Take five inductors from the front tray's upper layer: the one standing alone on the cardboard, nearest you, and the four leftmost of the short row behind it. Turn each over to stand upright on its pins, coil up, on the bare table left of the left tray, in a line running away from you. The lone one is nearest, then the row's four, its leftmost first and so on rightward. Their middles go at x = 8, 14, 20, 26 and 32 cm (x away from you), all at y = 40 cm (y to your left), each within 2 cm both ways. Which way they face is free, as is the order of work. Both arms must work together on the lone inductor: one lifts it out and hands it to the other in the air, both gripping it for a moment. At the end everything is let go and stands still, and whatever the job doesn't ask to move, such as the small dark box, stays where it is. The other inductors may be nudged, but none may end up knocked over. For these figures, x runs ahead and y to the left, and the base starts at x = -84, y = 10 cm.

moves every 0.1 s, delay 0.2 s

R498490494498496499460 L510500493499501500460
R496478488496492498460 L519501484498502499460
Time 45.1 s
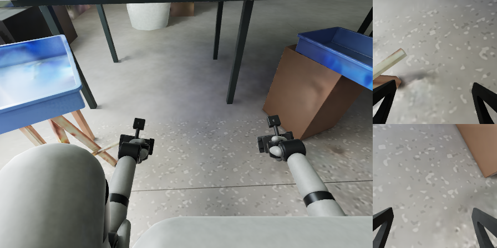C545 R589658380519567572597474499089e575603264 L442661382486568572597522498089e453604265

R495471487496491497460 L529500479498502499462
R494475487496492498480 L531505474497502499482
R493478486496493499500 L531504473497502499500
R495486491497495499500 L519502482e514508483
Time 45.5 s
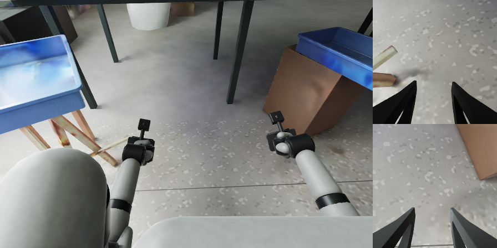C545 R589649376515570570595471509034e580602261 L452659376489569571598521494037e454606261

R495484492497495499500 L518500482e517508483
R493480489496494499500 L526498479498501499500
R493472490497493498500 L530496476
R496482493498495499500 L520498483
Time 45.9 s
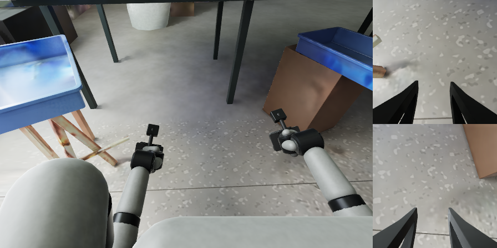C545 R587642371512574566594470517034e586600258 L461658368491571570598520492037e458609254

R497483493498495499500 L516496482498500500500
R496478491497494499500 L520491479498501500500e517505482
R496471491497493498500 L529487477499502500500e520505479
R499480494498496499500 L521497482
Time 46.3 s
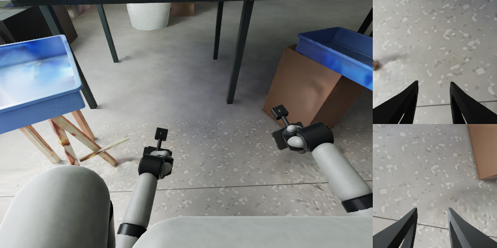C545 R585635367508576564592469525034e591597256 L469655361492571570597521490037e461610248

R498472493498494498500 L523488479497501499500
R496464488496491498500 L527474473497501500500
R496453489496490497500 L534459472499503499500e513501483
R498452490496490496500 L526459472498502499500e513500487
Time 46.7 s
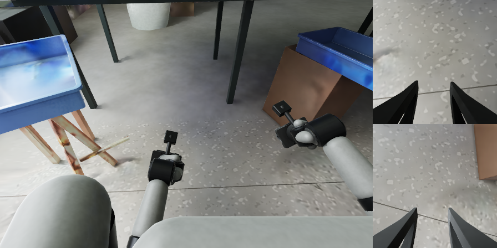C545 R584626362504580560589470535034e599590256 L481648353496574568597518486037e466611242

R496454488495490497500 L520455477497502498500
R498454488495490496500 L518450481497502498500
R498454490495490496500e524439505 L510446491497500502500
R498469494497494498500e515447500 L504462494500501500500
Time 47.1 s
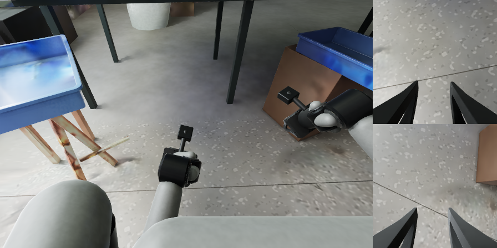C545 R583609358500584554582469549034e608577258 L491632342500577564597516482037e468609240

R502461497499494496500 L507458499499501500500e497469511
R500473497499496498500 L497472495499500502500
R499485498 L500480496501500498500
R496475497498495500500 L501470498499500500500
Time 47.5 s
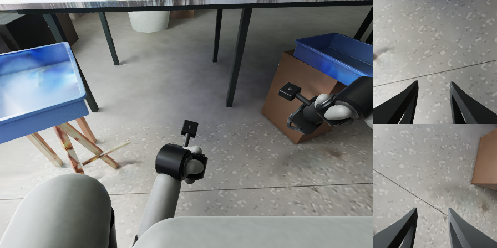C545 R589603356498586550576468557034e620565260 L500624341499578562597517480037e473606243

R498480495497496500500e507453500 L499475494498501500500
R500485498e505458500 L500479498
R501474497498496498500 L501471498498500500500
R500476497498496498500 L500475495498500500500
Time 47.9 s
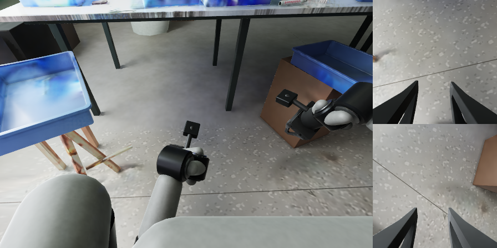C545 R584609355497587549574469560034e617562258 L496626341502577564596515478037e467607243

R500484499 L500479498502501498500
R496474497498495499500 L500471500498501500500
R499477497498496499500e504454503 L498476496497501500500
R500485499e503461503 L499478500502500498500
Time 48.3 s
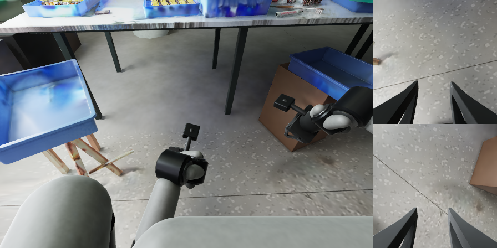C546 R583614351495589545570470565034e619560257 L496631335502580560596515477037e466609239

R500474498498496499500 L501470500498501500500
R500475498498497499500 L500477495497501499500
R500481501 L499478501502500498500
R497474498498495499500 L497471501499500501500
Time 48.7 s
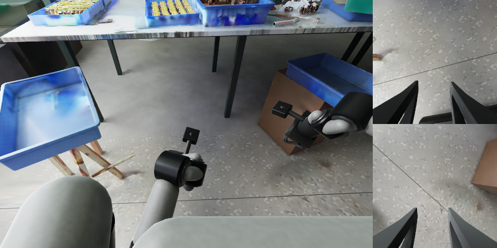C545 R583615351495591542566471570034e620554260 L497628338504580560596513476037e466607240

R499479498498496499500e501460504 L496476497498500500500
R500484500e500466504 L497479500
R502471501499496498500 L496470501498500501500
R499475499498496499500 L496475497498501500500
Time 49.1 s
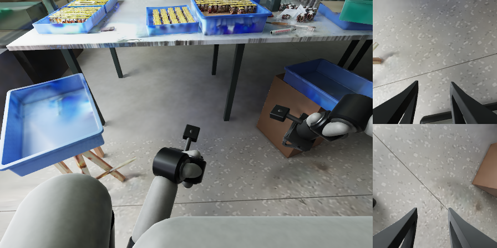C545 R582621349494592540563473573034e621552260 L496631337506579560596512475037e465608241

R501480504 L497478500503500498500
R498474499499495499500 L494470502499500501500
R496479496498495499500 L495476496497501501500
R499485499 L496477502502500499500
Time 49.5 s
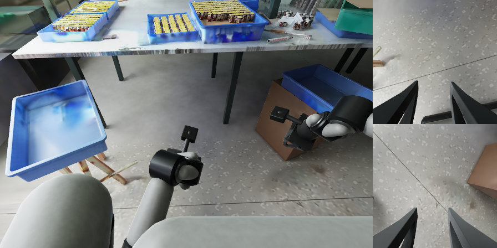C545 R587620347493593537559473576034e625548259 L500631333506582557595512473037e467605239

R496474499498495499500e499462505 L495470503499500500500
R497478499497496500500e499462506 L496476497498500500500
R501478505 L496478500502499499500
R503469504500496498500 L493471503498501500500
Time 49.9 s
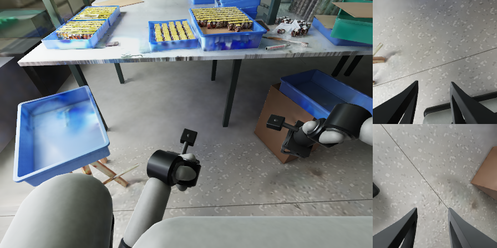C545 R583625346492594532554477581034e622549262 L497631336508582557595511471037e463606241

R495477498498495499500 L494476497498501500500
R497485499 L496478502
R497473500499495499500 L496472501498501500500
R496479498498495500500 L494476498498500500500
